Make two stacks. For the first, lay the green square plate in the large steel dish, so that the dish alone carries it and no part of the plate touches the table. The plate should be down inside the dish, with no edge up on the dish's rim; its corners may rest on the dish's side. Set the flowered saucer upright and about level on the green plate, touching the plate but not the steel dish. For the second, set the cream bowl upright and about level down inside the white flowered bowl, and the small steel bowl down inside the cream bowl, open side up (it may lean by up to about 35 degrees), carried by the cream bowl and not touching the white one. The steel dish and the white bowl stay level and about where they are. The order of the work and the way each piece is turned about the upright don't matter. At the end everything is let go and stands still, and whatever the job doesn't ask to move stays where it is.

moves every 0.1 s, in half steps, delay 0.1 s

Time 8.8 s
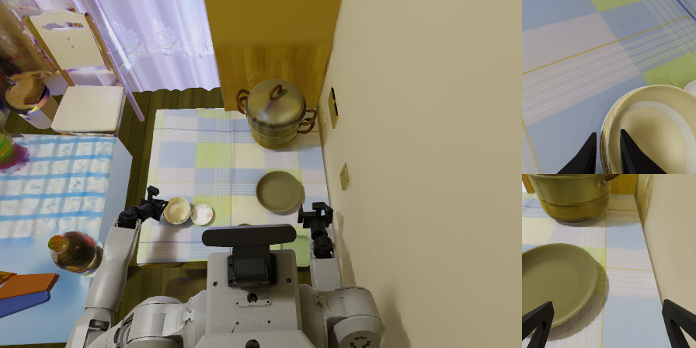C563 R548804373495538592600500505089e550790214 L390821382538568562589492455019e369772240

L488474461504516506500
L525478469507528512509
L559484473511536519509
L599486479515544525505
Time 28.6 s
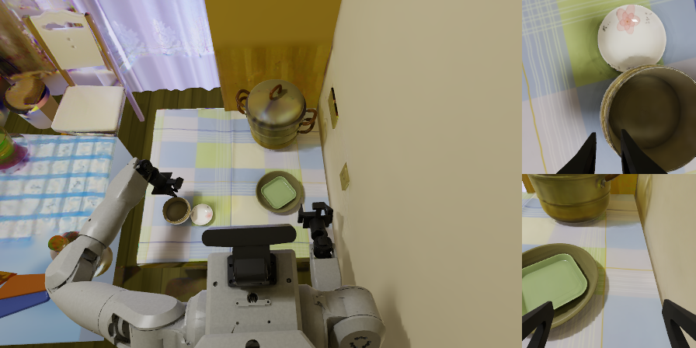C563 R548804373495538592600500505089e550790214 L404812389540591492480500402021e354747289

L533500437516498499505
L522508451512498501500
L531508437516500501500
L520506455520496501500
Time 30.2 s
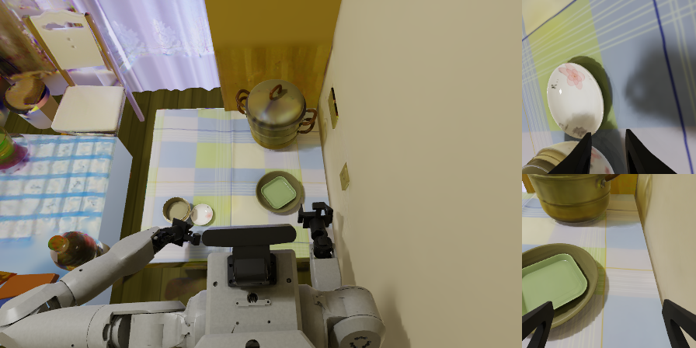C563 R548804373495538592600500505089e550790214 L421827355537582543479553418027e340731257

L507508512
L504502506
hold
L496500504
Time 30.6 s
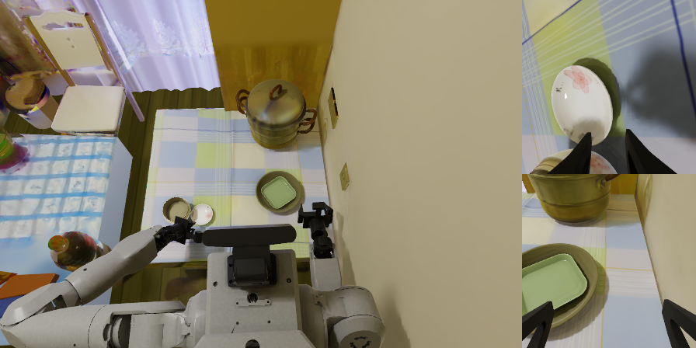C563 R548804373495538592600500505089e550790214 L423829358537581545479554419027e342735258

L498498504
L498498502
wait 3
L506518502
L514536507502500502500
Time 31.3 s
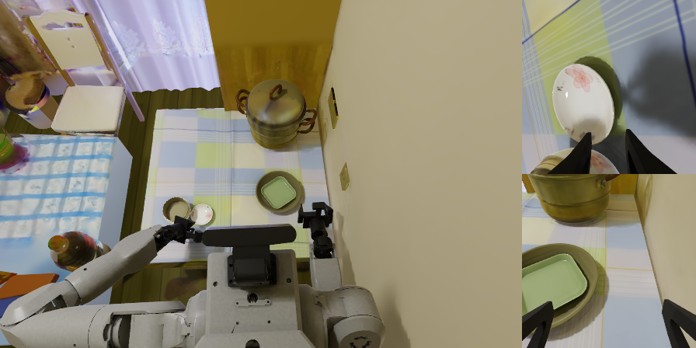C563 R548804373495538592600500505089e550790214 L422829359537581545479554419027e342736258

L519544513
L527540515
L521528519500500498489
L515518519500500498489
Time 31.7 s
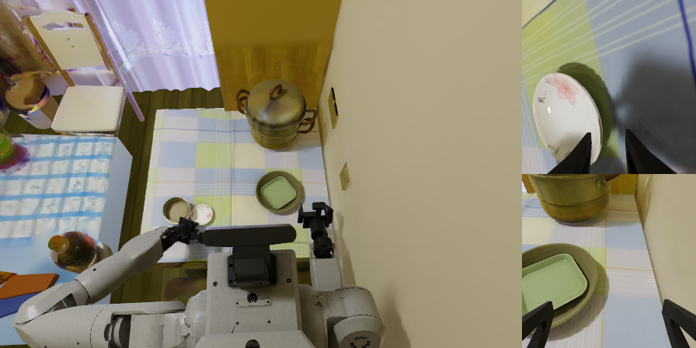C563 R548804373495538592600500505089e550790214 L425838361536582545479554419023e346743259

L508510510500500498487
L506502504502502498494
L504502500500502500488
L502502498500500500492
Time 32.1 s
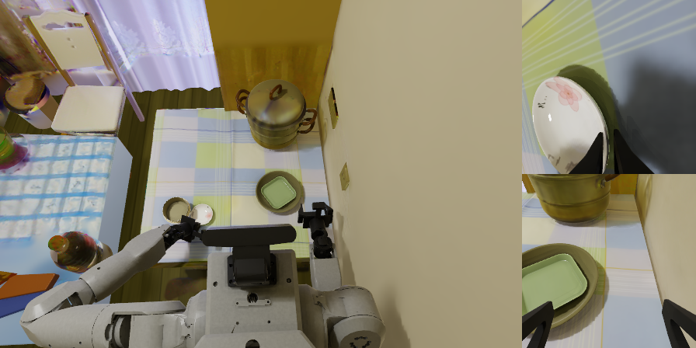C563 R548804373495538592600500505089e550790214 L426838363536581546479555419006e347746260

hold
L502502496
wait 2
L520490501
L540476502
L554458505500504498498
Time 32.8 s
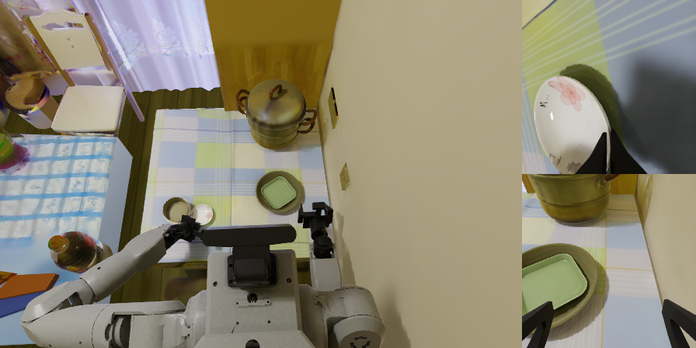C563 R548804373495538592600500505089e550790214 L427838363535582546479554419003e347746261

L558442509502506498498
L571436529504518498498
L588436546506530498498
L615440564508540496498
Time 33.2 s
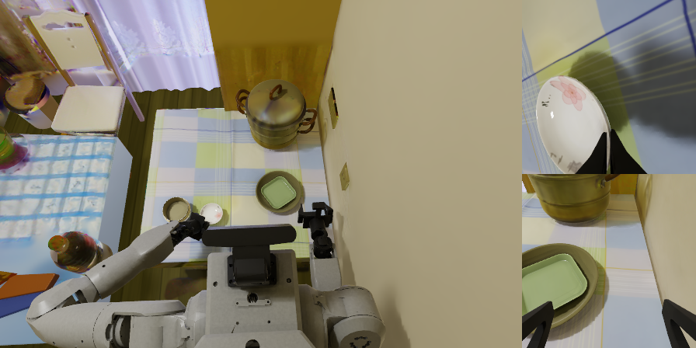C563 R548804373495538592600500505089e550790214 L440830363539583540471552420003e350750265

L625448570508542496498
L586464552506526496498
L582470550506522496498e552548553
L553484531504516500498
